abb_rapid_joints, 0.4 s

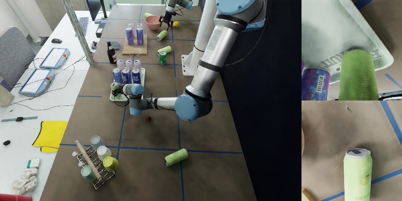R joints 24 -114 121 -40 93 196, 298 -434 102, 27 19 -94, -84 52 -14, 87. L joints -50 -111 -61 -184 -99 -215, 674 382 94, 64 -48 -60, 60 80 0, 58. Camera 379 1110 1009, 2 -57 -82, -100 -3 -1
T_ROB_R: MoveAbsJ [24.0,-114.4,120.9,-39.6,93.1,195.6], vmax, fine, tool0;
T_ROB_R: g_MoveTo 87.3;
T_ROB_L: MoveAbsJ [-49.7,-111.4,-60.9,-183.9,-99.3,-215.0], vmax, fine, tool0;
T_ROB_L: g_MoveTo 58.1;

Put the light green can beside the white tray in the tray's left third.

T_ROB_R: g_MoveTo 87.5;
T_ROB_L: MoveAbsJ [-49.4,-111.6,-60.5,-184.2,-99.1,-215.0], vmax, fine, tool0;
T_ROB_L: g_MoveTo 17.6;
